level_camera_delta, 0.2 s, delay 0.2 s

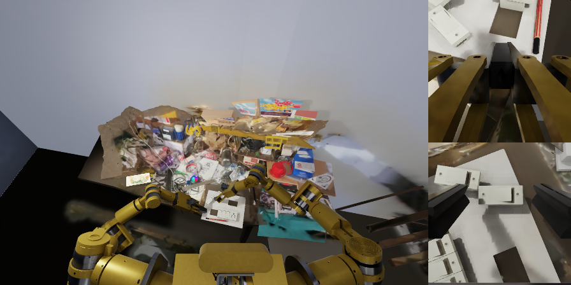R 44 1150 576, -40 88 27, 56 0 83, 70. L -45 1176 480, 67 74 2, 3 0 -100, 0. Camera 1198, 1 75 66, 100 -1 0

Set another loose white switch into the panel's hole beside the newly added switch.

R498506501500500500501 L500500500
